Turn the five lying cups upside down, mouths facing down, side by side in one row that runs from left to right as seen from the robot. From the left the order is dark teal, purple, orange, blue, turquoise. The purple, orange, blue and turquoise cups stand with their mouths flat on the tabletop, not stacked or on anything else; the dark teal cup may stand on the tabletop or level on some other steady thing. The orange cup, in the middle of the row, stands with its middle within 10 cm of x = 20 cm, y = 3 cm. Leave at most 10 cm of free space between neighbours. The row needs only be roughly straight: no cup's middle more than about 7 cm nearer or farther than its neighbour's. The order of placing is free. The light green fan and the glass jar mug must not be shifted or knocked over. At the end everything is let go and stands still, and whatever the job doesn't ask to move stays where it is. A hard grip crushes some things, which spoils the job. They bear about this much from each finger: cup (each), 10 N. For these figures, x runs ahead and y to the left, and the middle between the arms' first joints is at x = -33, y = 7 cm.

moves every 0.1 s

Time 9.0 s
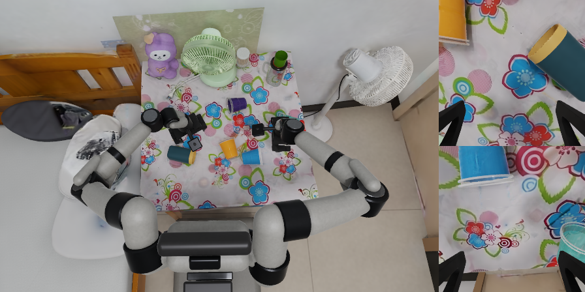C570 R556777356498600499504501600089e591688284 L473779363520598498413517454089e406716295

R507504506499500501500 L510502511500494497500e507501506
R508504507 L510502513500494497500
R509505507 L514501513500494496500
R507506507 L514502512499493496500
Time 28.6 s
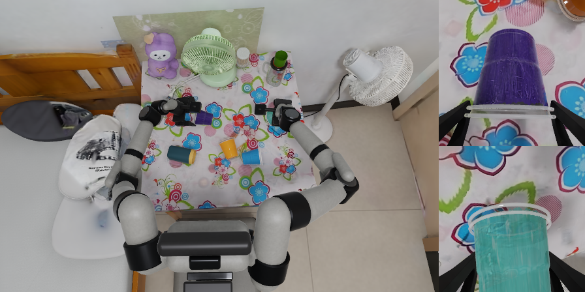C570 R561791389502596527510473596063e583709296 L473793389561579503484516403077e423735300

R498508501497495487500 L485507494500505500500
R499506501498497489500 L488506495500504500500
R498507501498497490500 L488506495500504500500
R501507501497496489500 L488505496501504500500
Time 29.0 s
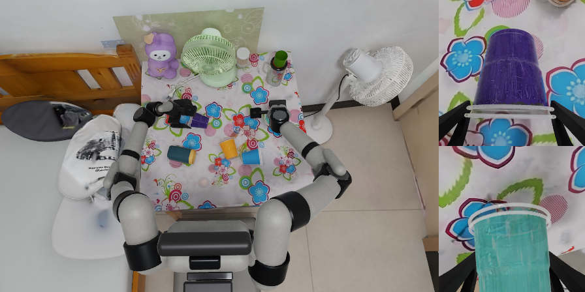C570 R561793389517595526500474597063e579709299 L469795387561579499477517404077e422735300

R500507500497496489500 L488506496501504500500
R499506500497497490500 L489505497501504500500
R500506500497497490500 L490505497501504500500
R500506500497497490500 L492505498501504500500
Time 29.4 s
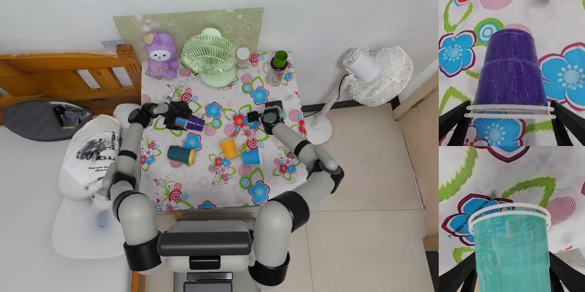C570 R561796389530592524490478597063e575710303 L465796385562579497471519406077e421734300

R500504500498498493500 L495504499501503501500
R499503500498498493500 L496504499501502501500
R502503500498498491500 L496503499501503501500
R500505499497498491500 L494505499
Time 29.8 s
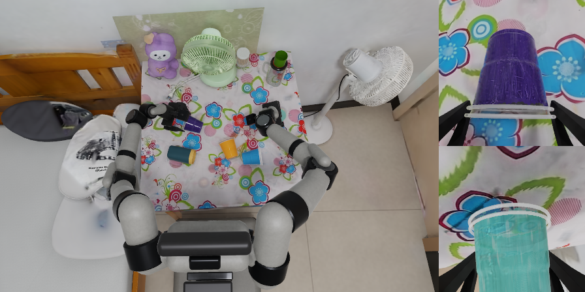C570 R561797389540589524484481597063e571710305 L463797385561579495468520407077e422734301

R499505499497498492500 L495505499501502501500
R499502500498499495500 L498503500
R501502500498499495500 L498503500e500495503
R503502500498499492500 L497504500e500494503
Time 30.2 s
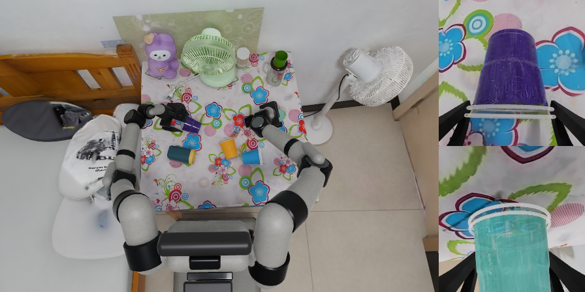C570 R561798390547585524479484597063e568711307 L461798385561579495466520408077e422733302

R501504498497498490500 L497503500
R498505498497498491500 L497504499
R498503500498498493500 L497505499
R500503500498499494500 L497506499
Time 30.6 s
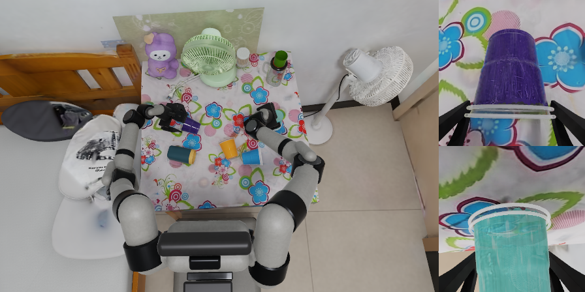C570 R561800389555580524474489596063e564712308 L461798384560580495466520408077e422732302

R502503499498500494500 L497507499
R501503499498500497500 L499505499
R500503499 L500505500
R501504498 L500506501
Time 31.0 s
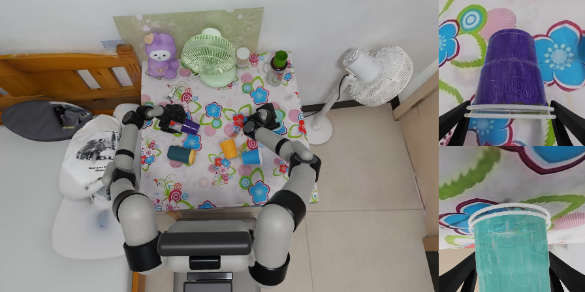C570 R561800390558577524473491596063e562713309 L460800383561579494466520408077e422732302

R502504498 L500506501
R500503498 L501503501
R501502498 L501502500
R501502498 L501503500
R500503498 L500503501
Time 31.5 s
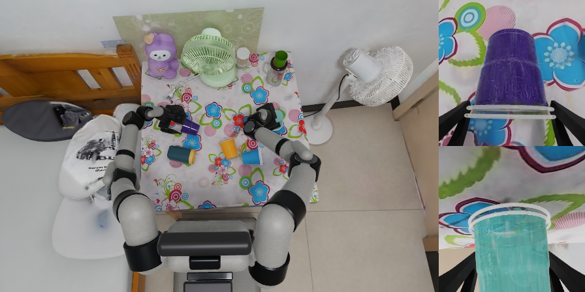C570 R561800390559577524473491596063e562713309 L460801383561579495466520408077e423732302

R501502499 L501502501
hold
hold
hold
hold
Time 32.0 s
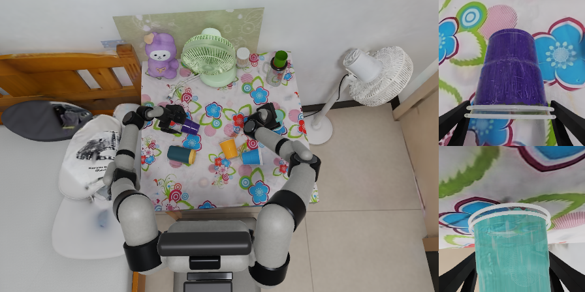C570 R562800390559577524473491596063e561713309 L460801384561579495466521408077e423732303

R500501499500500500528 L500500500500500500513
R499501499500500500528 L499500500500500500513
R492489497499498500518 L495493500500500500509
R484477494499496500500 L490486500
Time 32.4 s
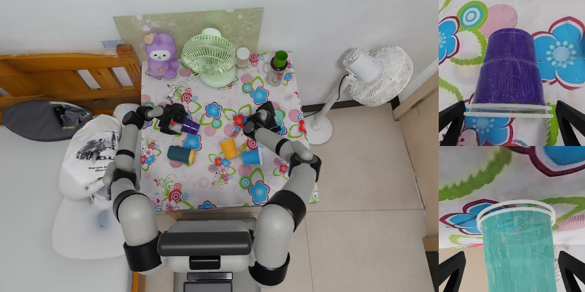C570 R560800388559578523471494596089e562712309 L459800384561579496466521408089e422732302

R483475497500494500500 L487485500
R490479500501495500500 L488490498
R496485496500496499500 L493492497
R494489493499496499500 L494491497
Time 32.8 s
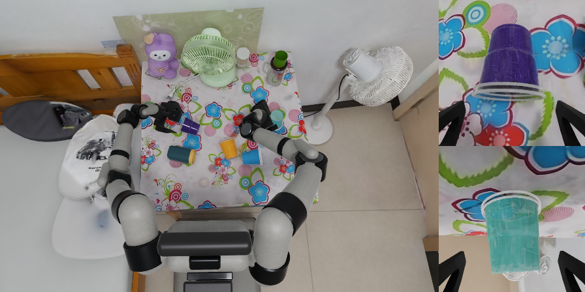C570 R555793387557577527465494593089e564707309 L455796384561580496467521408089e419731301

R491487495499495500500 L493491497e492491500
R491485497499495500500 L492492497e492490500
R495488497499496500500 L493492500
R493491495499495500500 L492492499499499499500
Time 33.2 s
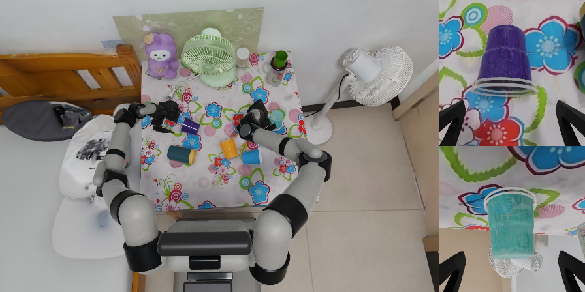C570 R551789385556578530459495591089e566703308 L454794383560580495465520408089e416728300

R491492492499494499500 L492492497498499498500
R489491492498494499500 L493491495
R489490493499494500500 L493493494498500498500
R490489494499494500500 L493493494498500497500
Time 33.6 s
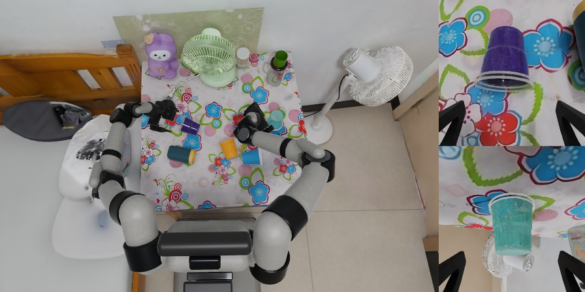C570 R546787381553578532451498587089e568699307 L451790382562578495467520408089e414727299

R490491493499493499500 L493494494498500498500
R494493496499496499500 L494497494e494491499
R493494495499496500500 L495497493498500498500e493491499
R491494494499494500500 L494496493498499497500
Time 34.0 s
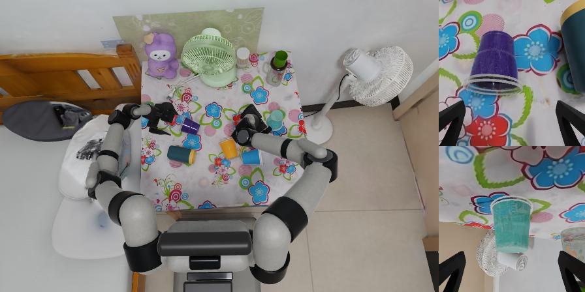C570 R543785379552579534445500584089e569697306 L450790379564577492467518407089e412725298

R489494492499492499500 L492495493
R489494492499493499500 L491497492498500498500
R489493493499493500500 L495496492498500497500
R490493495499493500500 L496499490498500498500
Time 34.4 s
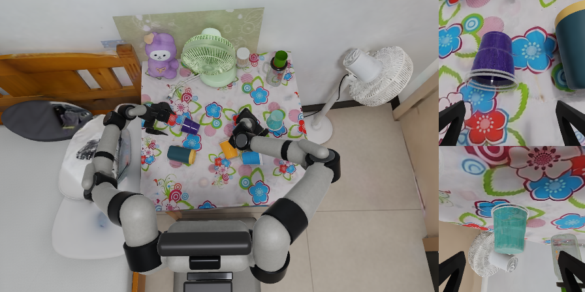C570 R539784375549580536438503578089e569694305 L448788378566575492468518407089e409724297

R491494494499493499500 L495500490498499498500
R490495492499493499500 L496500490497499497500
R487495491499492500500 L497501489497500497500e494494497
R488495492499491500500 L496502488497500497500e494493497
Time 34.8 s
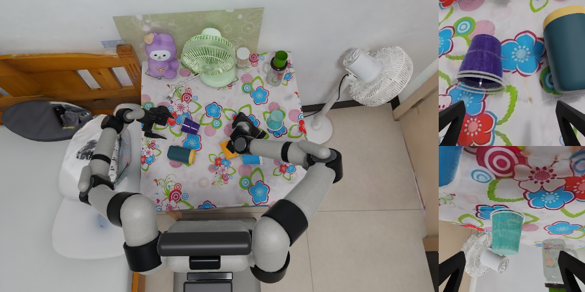C570 R535783371546580538431506572089e570692305 L447789373568573489468515406089e407724294

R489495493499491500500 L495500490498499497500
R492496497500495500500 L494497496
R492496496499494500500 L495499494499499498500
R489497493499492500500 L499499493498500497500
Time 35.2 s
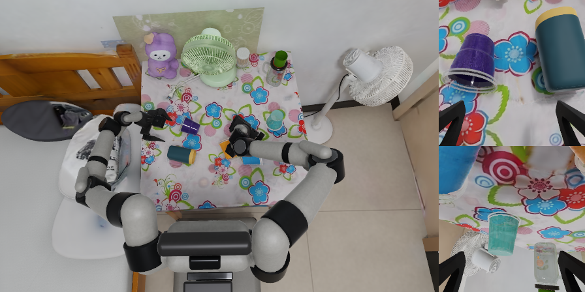C570 R532783369544581539426508567089e570691304 L445789371569572489470515406089e405723293

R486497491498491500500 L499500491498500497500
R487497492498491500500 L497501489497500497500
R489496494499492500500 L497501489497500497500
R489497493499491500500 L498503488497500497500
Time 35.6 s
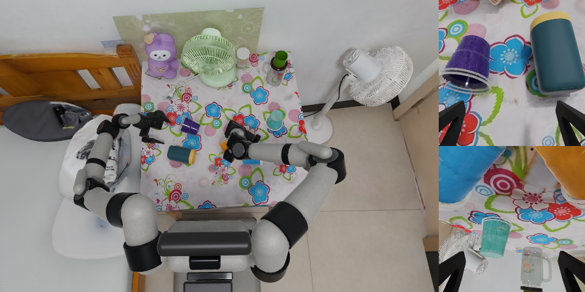C570 R527783365539582541418511557089e570689304 L445789369572568488472513405089e404723292

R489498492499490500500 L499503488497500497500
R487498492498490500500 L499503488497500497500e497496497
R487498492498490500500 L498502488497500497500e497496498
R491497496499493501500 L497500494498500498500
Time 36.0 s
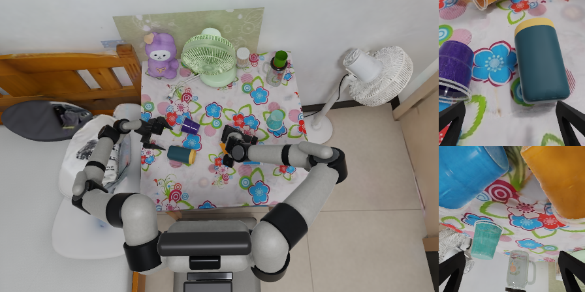C570 R523783361535584542412513546089e570687304 L446792363574565484471510405089e403723290

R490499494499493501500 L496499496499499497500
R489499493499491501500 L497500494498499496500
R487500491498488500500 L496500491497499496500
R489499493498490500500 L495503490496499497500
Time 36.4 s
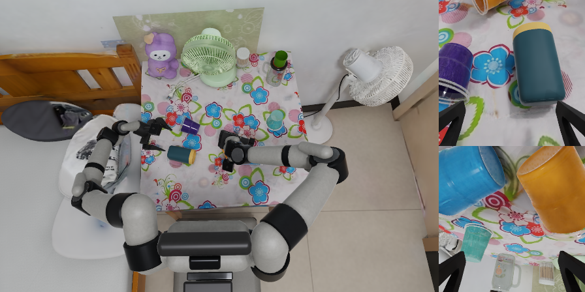C570 R519784358530585543408515535089e570686303 L445792361577562484472509404089e403723289

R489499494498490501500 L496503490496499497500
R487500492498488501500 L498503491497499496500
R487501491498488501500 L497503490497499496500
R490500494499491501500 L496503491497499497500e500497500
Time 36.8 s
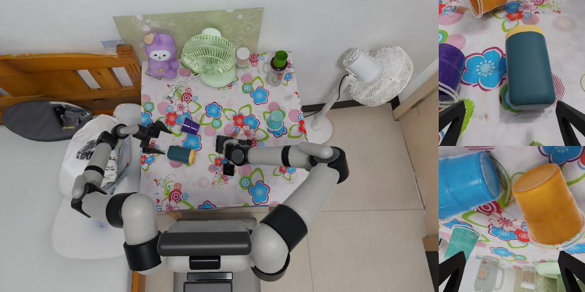C570 R516785355524587544404516522089e570685303 L445793358580558482474507404089e402724288

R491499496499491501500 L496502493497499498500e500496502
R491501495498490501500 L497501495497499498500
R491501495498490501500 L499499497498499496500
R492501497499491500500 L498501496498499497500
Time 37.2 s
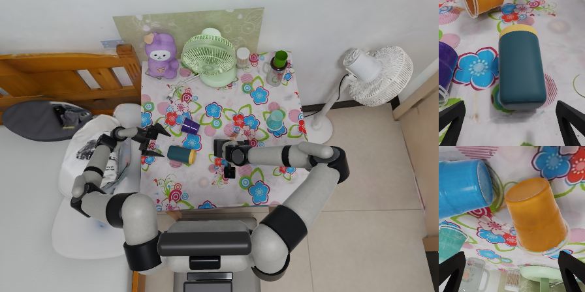C570 R513786352518588543402516509089e570684303 L444794356581556481475504403089e402724288

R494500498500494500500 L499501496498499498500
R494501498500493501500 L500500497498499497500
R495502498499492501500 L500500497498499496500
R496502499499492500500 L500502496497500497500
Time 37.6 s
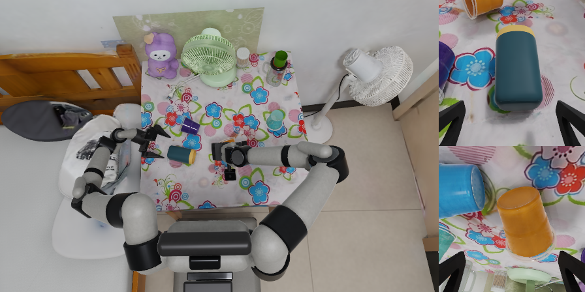C570 R511787351513589543401515499089e569684303 L444795355582553480475502403089e403725288

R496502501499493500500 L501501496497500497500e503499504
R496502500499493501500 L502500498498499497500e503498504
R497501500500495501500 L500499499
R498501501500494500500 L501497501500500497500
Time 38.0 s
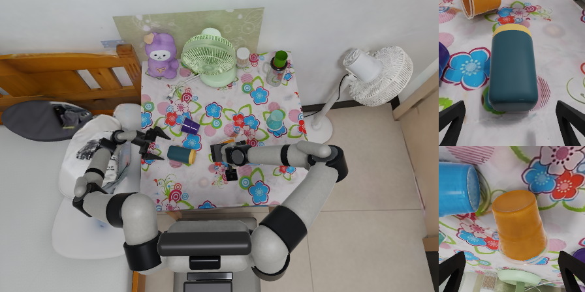C570 R509788350510590543401515491089e569684304 L444796354584551480476501403089e403725289

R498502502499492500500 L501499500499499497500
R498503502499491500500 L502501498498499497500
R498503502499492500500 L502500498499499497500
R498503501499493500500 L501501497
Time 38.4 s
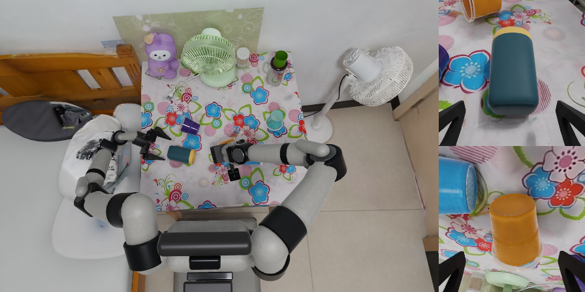C570 R509790350506591542403515481089e568684304 L445797353585549480477500403089e404726289

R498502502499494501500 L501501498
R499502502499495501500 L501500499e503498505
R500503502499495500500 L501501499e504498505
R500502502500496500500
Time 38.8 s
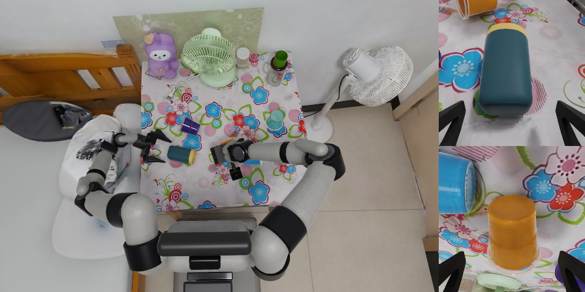C570 R508791351503591541404514474089e567684305 L445798351585548479476499403089e405726289

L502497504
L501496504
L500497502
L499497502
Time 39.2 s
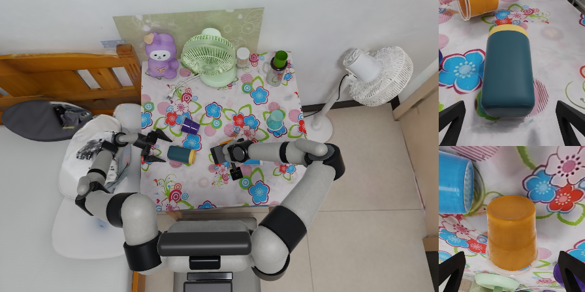C570 R508792351502591541405514473089e567684305 L446798352585548479476499403089e405726290

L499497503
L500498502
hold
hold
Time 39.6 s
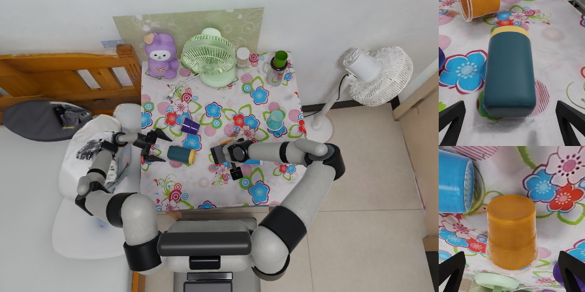C570 R508791351502591541405514473089e567684305 L445798352586547479477500403089e405726290

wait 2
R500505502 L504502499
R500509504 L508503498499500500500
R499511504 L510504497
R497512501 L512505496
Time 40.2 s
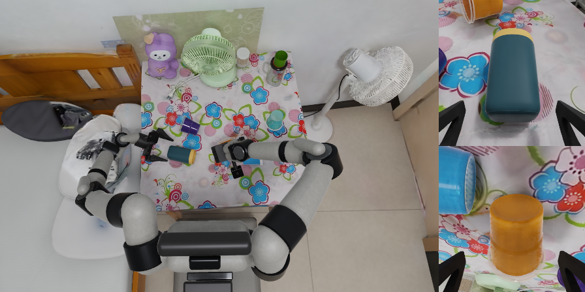C570 R509793353503591542405515473089e566685305 L447798353586547481478500402089e405726290

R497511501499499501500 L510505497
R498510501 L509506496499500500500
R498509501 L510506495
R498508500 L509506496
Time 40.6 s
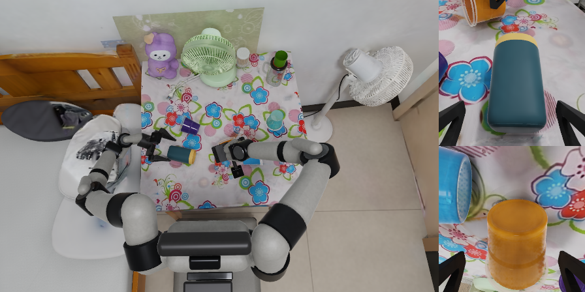C570 R509797354502591541405515472089e565688307 L450798353587546482479500402089e405726290

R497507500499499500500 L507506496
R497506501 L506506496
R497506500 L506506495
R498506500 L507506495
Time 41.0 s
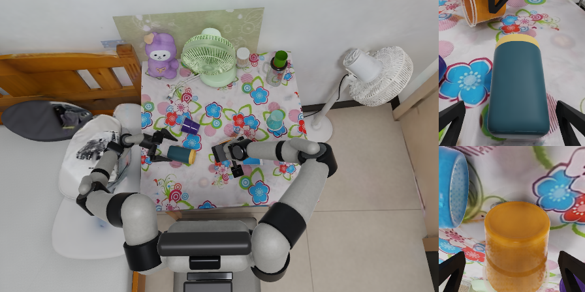C570 R509799355502591541405515471089e564689307 L452799353587546482479501402089e405726290

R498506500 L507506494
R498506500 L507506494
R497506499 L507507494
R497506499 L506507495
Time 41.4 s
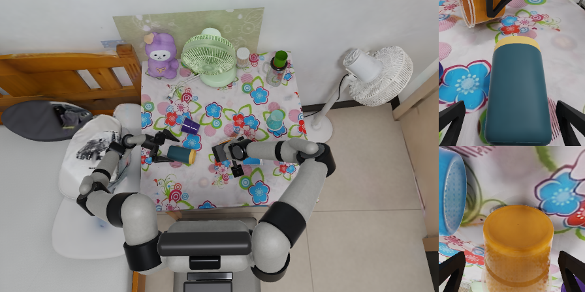C570 R509801356502591541405515471089e564691308 L454800352587546482479501402089e406727290

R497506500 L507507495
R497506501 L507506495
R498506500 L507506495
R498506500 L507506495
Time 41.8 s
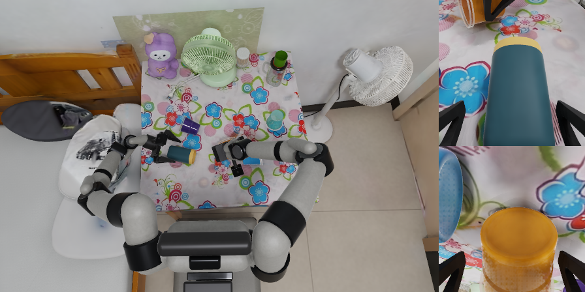C570 R509803357502591541405515471089e563692308 L455801352587546482479501402089e406727290

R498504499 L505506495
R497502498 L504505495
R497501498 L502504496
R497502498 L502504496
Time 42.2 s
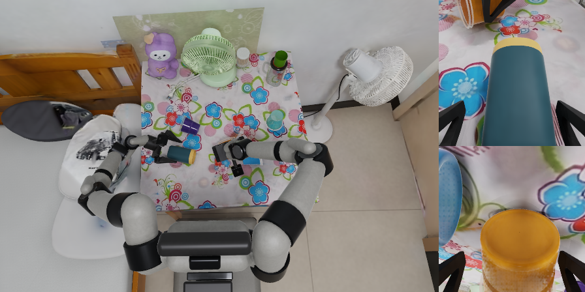C570 R509803357502591541405515471089e563693308 L456801352587546482479501402089e406727290

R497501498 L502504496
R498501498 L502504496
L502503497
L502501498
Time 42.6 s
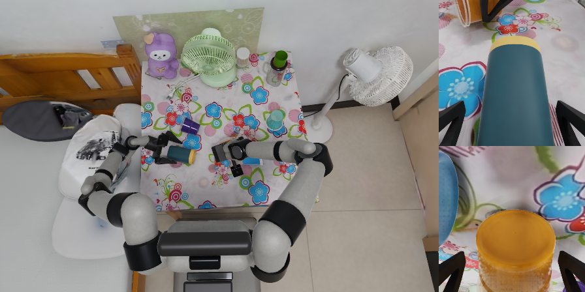C570 R509803357502591541405515471089e563693308 L456802351586547481479500402089e406728290

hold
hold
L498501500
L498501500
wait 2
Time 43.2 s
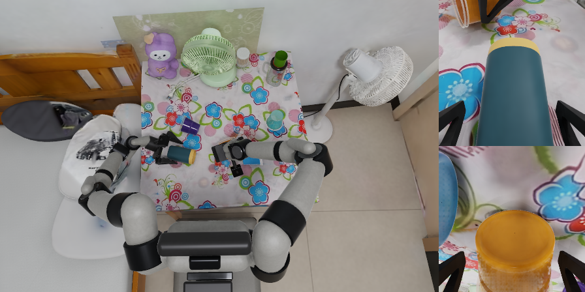C570 R509803357502591541405515471089e563693308 L457802351586547480478500402089e406728290

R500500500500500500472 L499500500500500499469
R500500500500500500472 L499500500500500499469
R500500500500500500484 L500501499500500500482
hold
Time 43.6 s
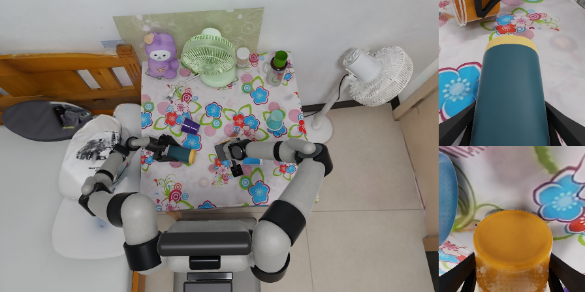C570 R509803357502591541405515471062e563693308 L457803350586546480478499402060e406728290

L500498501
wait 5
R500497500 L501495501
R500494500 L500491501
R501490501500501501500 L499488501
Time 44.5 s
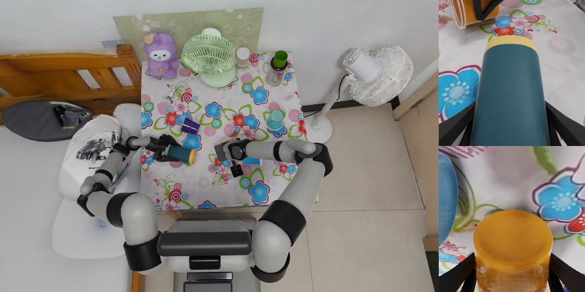C570 R509803356502591541405515471062e563693308 L457801350586546480477499403060e405727289

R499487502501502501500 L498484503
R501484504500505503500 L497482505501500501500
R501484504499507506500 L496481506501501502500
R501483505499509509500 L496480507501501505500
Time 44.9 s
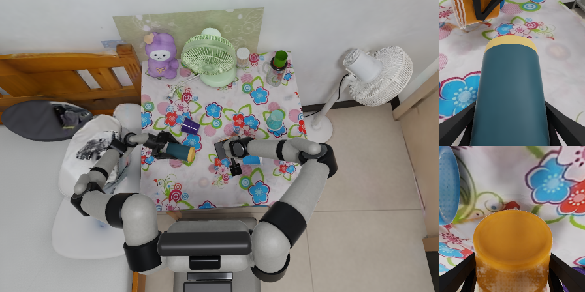C570 R508798357499592539403509477062e565690307 L456795351585549479476499403060e403721289

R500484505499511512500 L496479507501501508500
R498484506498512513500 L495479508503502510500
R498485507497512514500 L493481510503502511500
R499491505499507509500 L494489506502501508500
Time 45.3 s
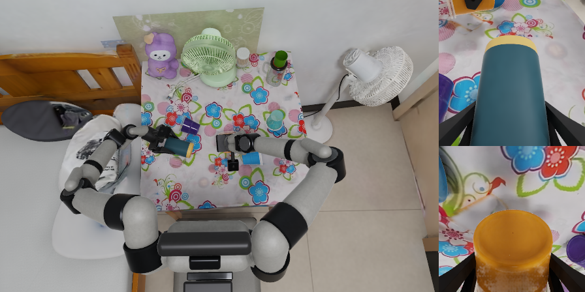C570 R507791360489592538401492491062e570688304 L455787354578559478474498403060e400713289

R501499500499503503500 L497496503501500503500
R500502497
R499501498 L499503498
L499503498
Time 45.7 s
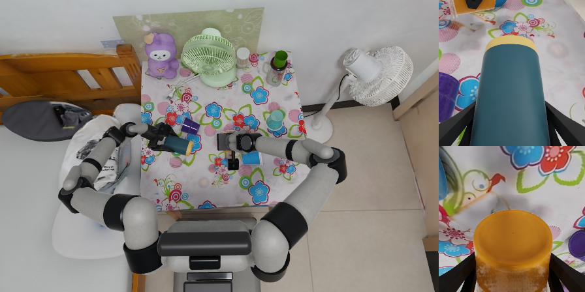C570 R508791360488592538401490493062e570688304 L455786355577560479474499403060e400711290

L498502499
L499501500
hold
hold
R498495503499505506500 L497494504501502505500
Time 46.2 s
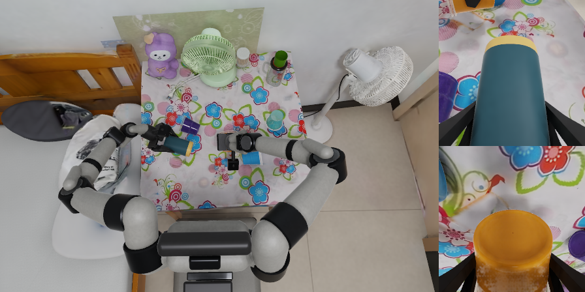C570 R508791360488592537401490493062e570688304 L455787354577560478474499403060e400711290

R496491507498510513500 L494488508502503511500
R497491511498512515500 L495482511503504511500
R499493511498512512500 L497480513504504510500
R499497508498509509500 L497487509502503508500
